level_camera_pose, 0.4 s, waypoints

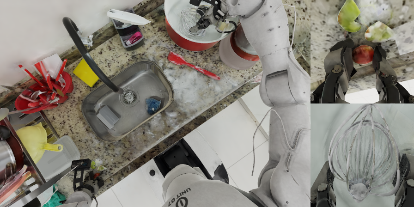R 177 684 404, -58 80 13, 43 17 89, 91. L -265 739 -289, -3 99 12, 99 1 16, 26. Camera 937, 0 100 6, 100 0 0
R544671351442580513543517589091 L434685178497599512599501516026

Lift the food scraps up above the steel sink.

R545671351442581512543517589120 L434676178497599512599501516023
